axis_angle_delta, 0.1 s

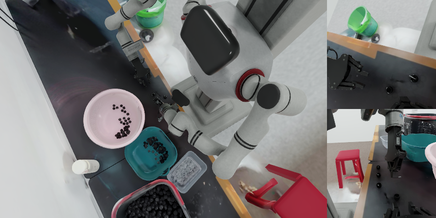R 220 -172 50, -1 87 -50, 100 1 0, 23. L 218 -60 43, -4 -60 -80, -36 76 -55, 0. Camera 346 219 1046, -13 -22 -97, -86 50 0

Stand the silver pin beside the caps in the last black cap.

right position: 0.0 0.0 0.0; gripper: 2.2
left position: -0.1 -0.3 0.1; rotation: -0.31 0.61 0.73 9.6; gripper: 0.0
